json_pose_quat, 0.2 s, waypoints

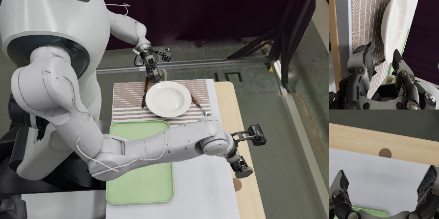R 554 -251 195, 56 8 -83, 16 -99 1, 121. L 282 280 47, 34 -83 -44, 17 -41 90, 28. Camera 244 -753 1202, 5 59 -81, 100 -6 1
{"right": {"position": [0.554, -0.251, 0.195], "rotation": [0.016, -0.953, -0.078, -0.293], "gripper": 0.121}, "left": {"position": [0.282, 0.280, 0.047], "rotation": [0.518, 0.833, 0.164, 0.101], "gripper": 0.028}}

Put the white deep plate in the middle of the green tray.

{"left": {"position": [0.291, 0.250, 0.037], "rotation": [0.519, 0.833, 0.164, 0.100], "gripper": 0.022}}
